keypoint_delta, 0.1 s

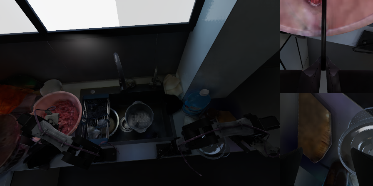R 538 824 172, 43 89 -13, -76 28 -59, 87. L -472 818 129, -17 98 -1, 97 17 17, 8. Camera 977, -1 88 47, 100 2 0

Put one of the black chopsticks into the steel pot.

R500500500503498503497501497 L540469482447490515464485518
